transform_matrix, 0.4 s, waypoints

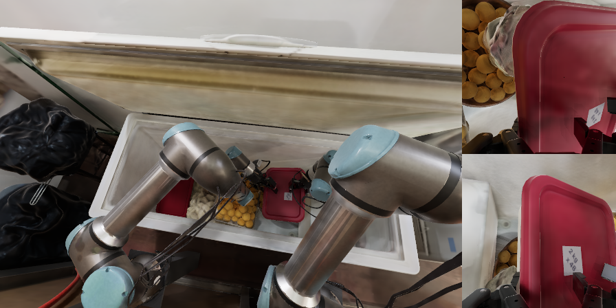R 428 -270 414, -24 24 -94, 2 97 24, 68. L 420 -146 373, -39 -69 -61, 1 -66 75, 69. Camera 182 -47 1456, 36 12 -92, 15 -99 -7
right matrix: -0.970 0.024 -0.243 0.428 -0.036 0.971 0.237 -0.270 0.241 0.238 -0.941 0.414; gripper: 0.068
left matrix: 0.920 0.011 -0.391 0.420 -0.286 -0.664 -0.691 -0.146 -0.267 0.748 -0.608 0.373; gripper: 0.069

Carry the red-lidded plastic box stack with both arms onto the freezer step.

right matrix: -0.970 0.024 -0.243 0.426 -0.033 0.973 0.229 -0.300 0.242 0.230 -0.943 0.413; gripper: 0.031
left matrix: 0.920 -0.001 -0.392 0.420 -0.302 -0.641 -0.706 -0.184 -0.251 0.768 -0.590 0.374; gripper: 0.029
